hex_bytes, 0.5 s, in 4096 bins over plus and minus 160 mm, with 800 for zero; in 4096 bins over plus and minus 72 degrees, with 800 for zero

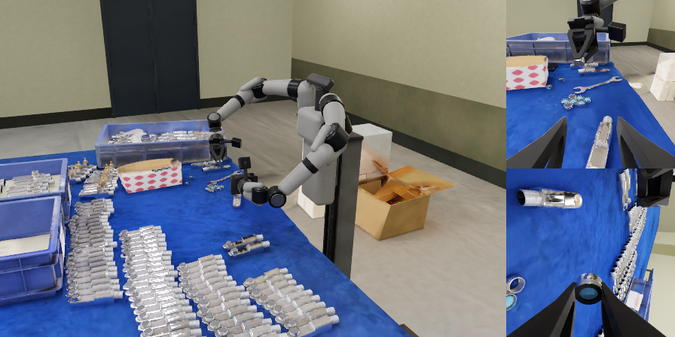R -148 643 1863, 13 51 -85, -3 -86 -51, 21. L -57 639 1654, -28 0 96, 96 1 28, 44. Camera 787, 0 34 94, 100 0 0

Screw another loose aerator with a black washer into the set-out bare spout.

A19A5ACC653F8C9746E4180180598F80080080080C
